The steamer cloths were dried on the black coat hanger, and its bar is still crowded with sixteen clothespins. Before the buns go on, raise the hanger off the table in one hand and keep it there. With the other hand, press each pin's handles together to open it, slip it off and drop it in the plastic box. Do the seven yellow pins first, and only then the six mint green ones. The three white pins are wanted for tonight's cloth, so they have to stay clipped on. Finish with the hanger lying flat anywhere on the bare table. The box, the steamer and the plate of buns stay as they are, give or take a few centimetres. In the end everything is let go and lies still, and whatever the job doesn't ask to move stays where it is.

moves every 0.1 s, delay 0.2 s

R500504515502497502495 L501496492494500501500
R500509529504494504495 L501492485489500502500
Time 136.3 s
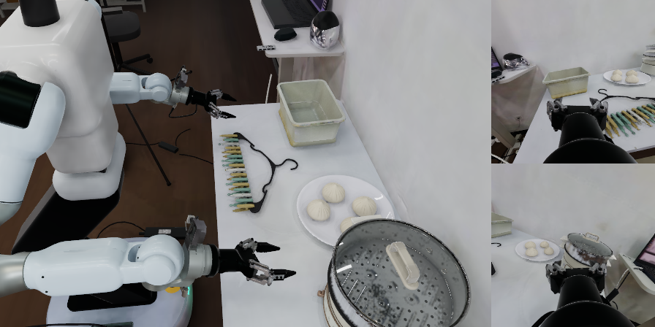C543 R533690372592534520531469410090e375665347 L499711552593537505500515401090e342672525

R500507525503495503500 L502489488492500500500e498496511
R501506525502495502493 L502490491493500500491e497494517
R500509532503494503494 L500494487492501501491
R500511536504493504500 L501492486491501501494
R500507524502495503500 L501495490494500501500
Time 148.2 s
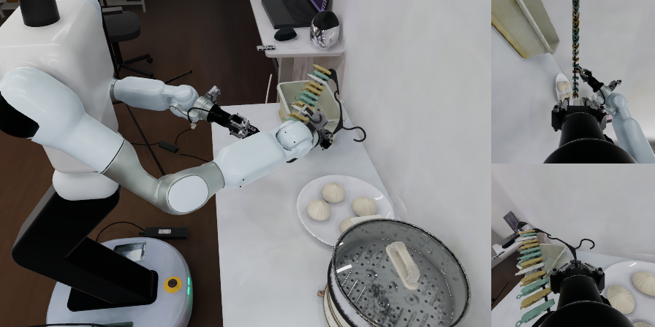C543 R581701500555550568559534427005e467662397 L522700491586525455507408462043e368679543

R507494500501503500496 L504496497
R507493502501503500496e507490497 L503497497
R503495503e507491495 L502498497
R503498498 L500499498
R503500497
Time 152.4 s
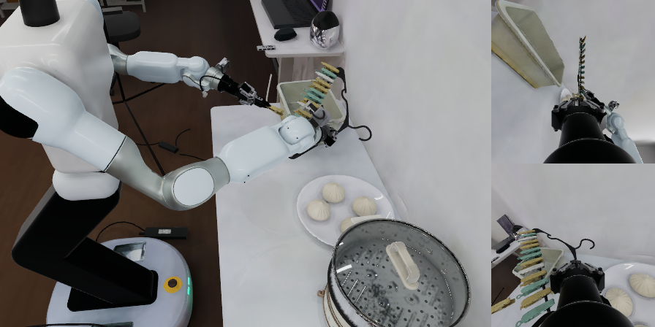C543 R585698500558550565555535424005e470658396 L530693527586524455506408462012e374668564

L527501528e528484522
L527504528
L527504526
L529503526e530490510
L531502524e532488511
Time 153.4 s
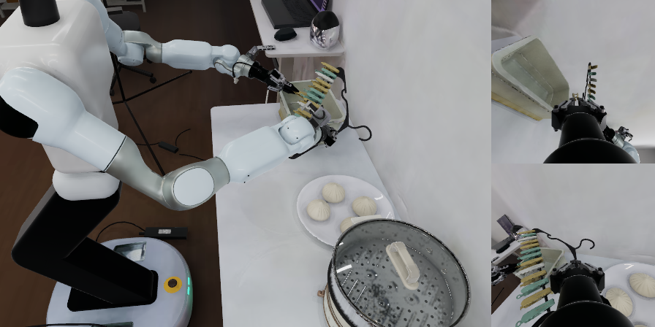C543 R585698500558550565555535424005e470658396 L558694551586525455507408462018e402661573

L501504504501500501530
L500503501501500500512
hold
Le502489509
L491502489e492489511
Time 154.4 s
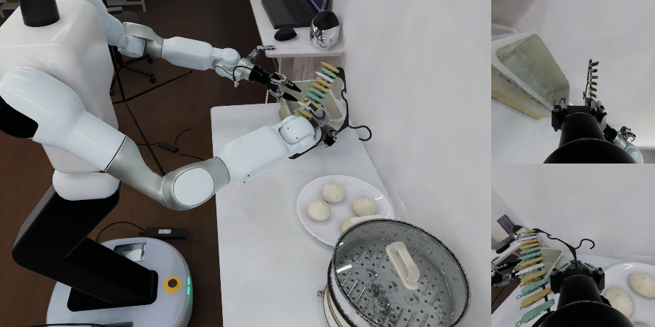C543 R585698500558550565555535424005e470658396 L556695547586525456507408461062e402656578

L485500478
L486499478499501500494
L484499475499500499494
L480501467499500500495
L486502477
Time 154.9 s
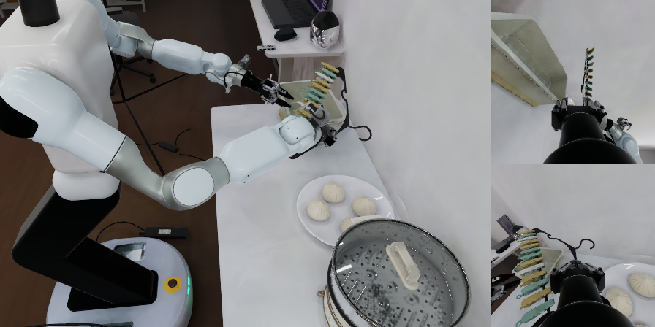C543 R585698500558550565555535424005e470658396 L548695535586525456507408462051e395656579

L488500475499501500494
L488502473499500500494
L486503468
L488503473
L491492472
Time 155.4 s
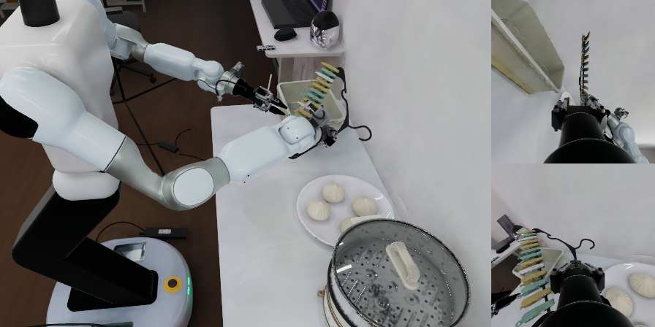C543 R585698500558550565555535424005e470658396 L541696522586525456507408462044e391657578

L492482468
L494484476
L496494488
L498502498
L499502498
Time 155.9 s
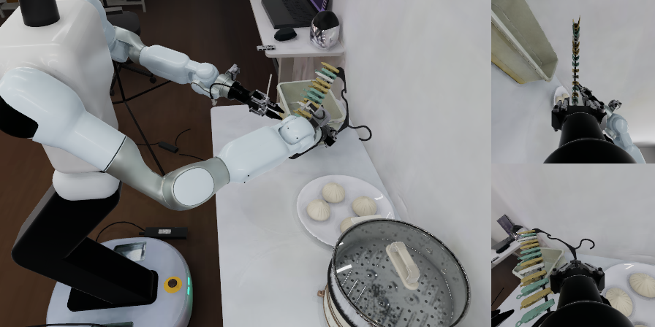C543 R585698500558550565555535424005e470658396 L538691511586525455507408462043e390659576

L499502498
hold
hold
hold
hold
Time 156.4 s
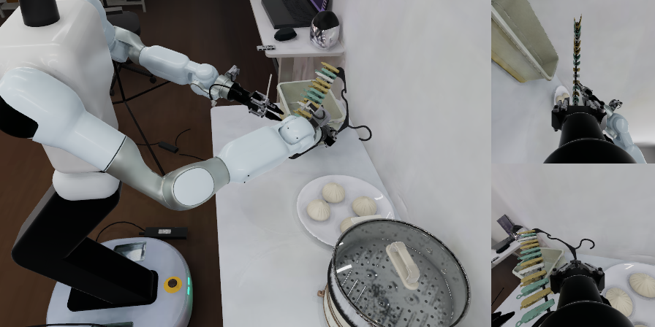C543 R585698500558550565555535424005e470658396 L538692510586525455508407463043e390659576

L511502494
L522505488
L524507487
L521507490
L512505495500500501487
L504503498500500501487
L501502500500500500461
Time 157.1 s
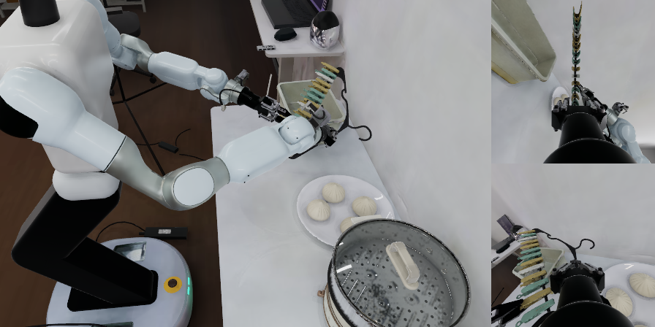C543 R585698500558550565555535424005e470658396 L547694505586525455507407463041e397664571

L500502500500500500468
L499501500500500500481
L498501500500500500489
L487497506500500500489
L476493512500500500489
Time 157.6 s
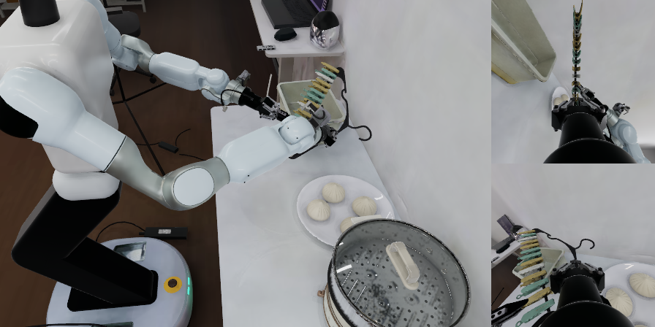C543 R585698500558550565555535424005e470658396 L547694505586525455508407463012e397664571

L471490517
L469489516
L469490515e470482514
L471490518e472480513
L473490522
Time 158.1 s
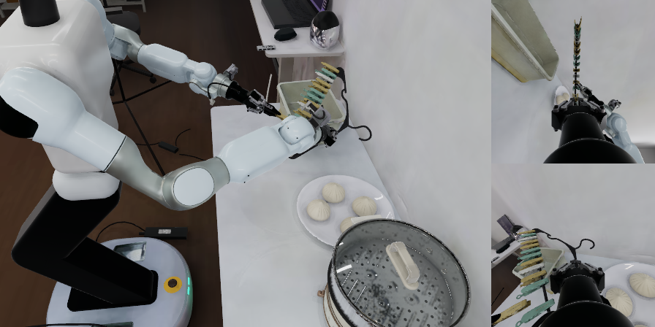C543 R585698500558550565555535424005e470658396 L535691512586525455508407463012e387656578

L476491522
L494497525
L510501529
L518502535
L522501534
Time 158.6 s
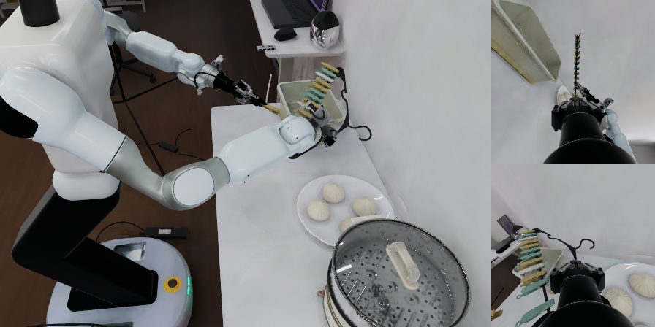C543 R585698500558550565555535424005e470658396 L526688522585525454508407463012e378646584

L525502533
L525503531
L526505528
L528505527e520515491
L528505526e522514491
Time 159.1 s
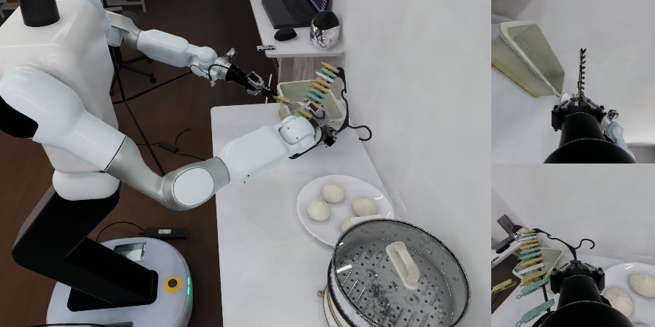C543 R585698500558550565555535424005e470658396 L537689538585525455508407463012e385648584

L530505525
L532505523
L532506521
L532506520500499500514
L533507518500499500511e535499494
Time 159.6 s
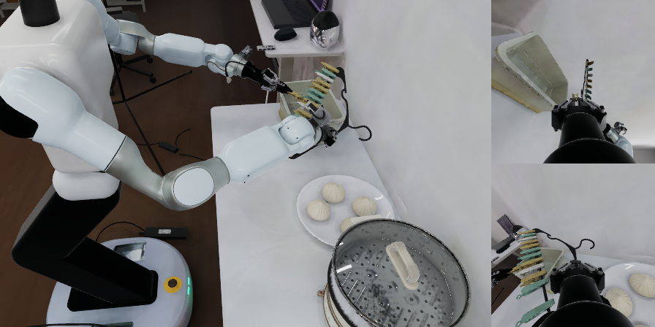C543 R585698500558550565555535424005e470658396 L551692548585525455508407463012e397654580

L521504511500500500540e524494500
L508503506501500500540
L501502502500500500530
L501501502500500500512
Le503492506
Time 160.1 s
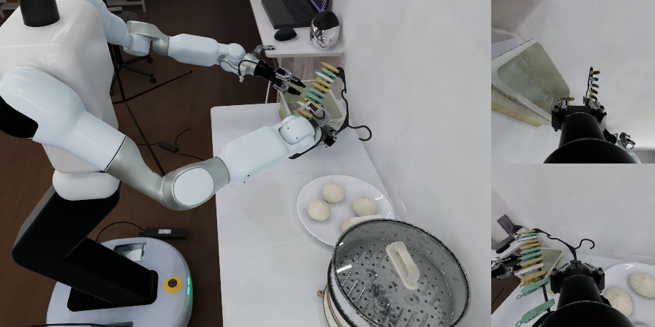C543 R585698500558550565555535424005e470658396 L561694554586525455507408463057e408654578

Le502490507
L490501489
L482500477
L482499476
L483497475499501500486
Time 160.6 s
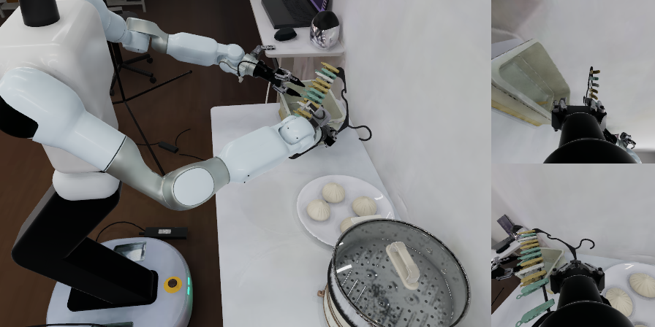C543 R585698500558550565555535424005e470658396 L559694552586525456508408462063e407652580

L482496473500500500486
L478496467500500500490
L485497477
L487498476499501500492
L488498474500500500492
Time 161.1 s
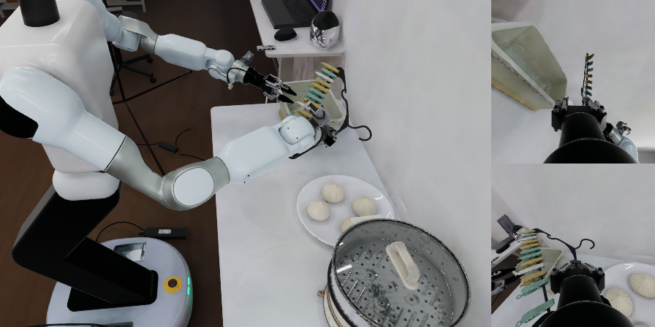C543 R585698500558550565555535424005e470658396 L551694539586525456508408462051e398651582

L486498469499501500494
L488499474
L491491472
L493482466
L495484474
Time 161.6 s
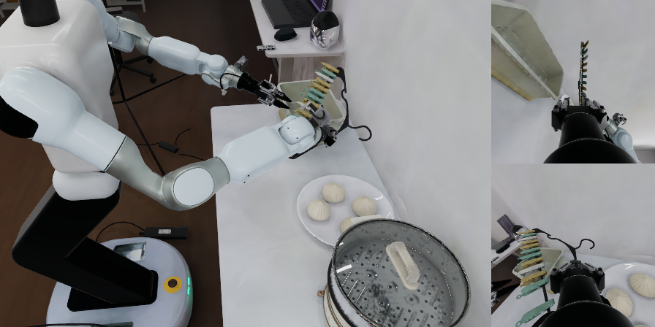C543 R585698500558550565555535424005e470658396 L546692528586525456508408463043e395652582

L497494488
L499501498
hold
hold
hold
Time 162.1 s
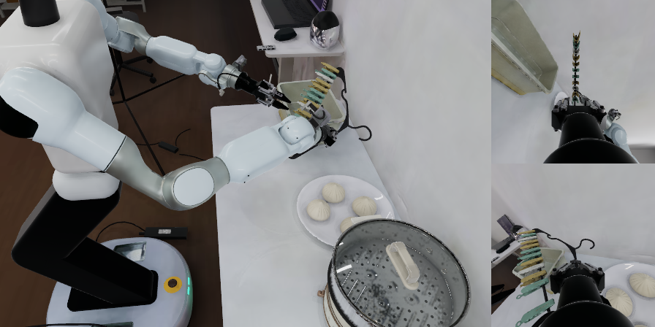C543 R585698500558550565555535424005e470658396 L544688520586525455507407463043e394652581

hold
hold
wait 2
L511502494
L521505489
L523507487
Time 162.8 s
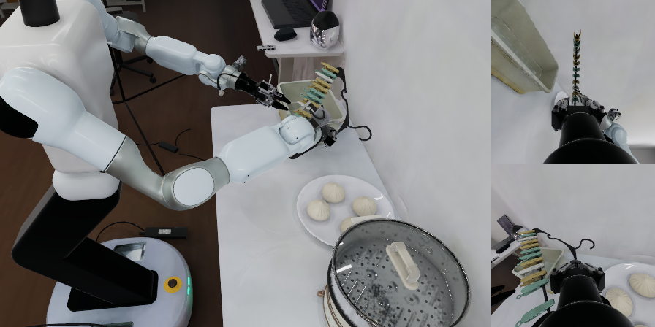C543 R585698500558550565555535424005e470658396 L545688520586525455508407463043e395653581

L521508490
L513505495500500500487
L505503499500500500487
L501503501501500501462
L500502500500500501468
